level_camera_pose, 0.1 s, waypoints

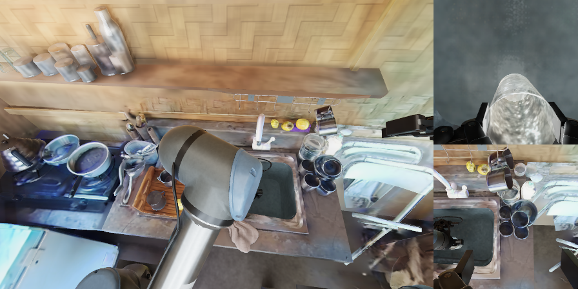R 397 338 253, 7 88 47, 99 -2 -10, 88. L 112 972 340, 0 100 0, 100 0 -7, 63. Camera 1055, -4 82 58, 100 4 0
R599585313507588547599498490088 L528743335500600500600500493063

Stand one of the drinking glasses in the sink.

L528744335500600500600500493023
